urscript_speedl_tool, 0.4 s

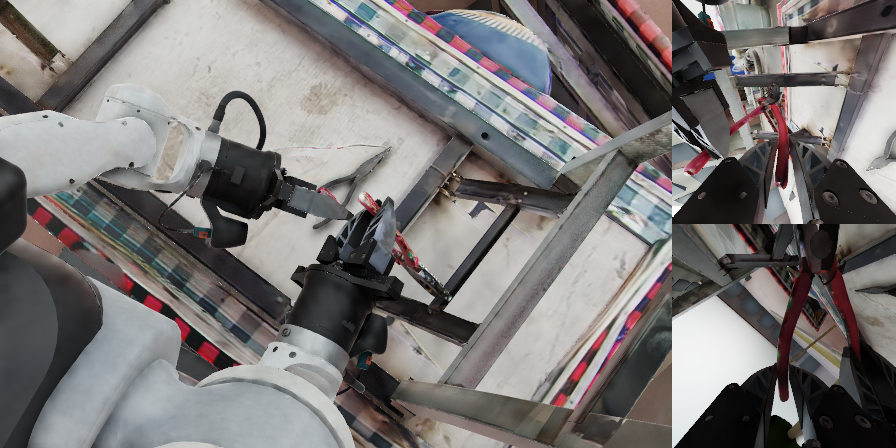R 42 885 241, 43 12 89, -66 72 22, 13. L 6 961 260, 90 36 -24, -28 90 32, 13. Camera 1721, 0 97 25, 100 0 0

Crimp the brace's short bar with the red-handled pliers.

speedl(in_tool([0.005, 0.019, 0.001, -0.04, 0.00, -0.02]), a=5) # right
rq_move(255) # right
speedl(in_tool([-0.005, -0.022, 0.005, 0.01, 0.00, 0.00]), a=5) # left
rq_move(255) # left
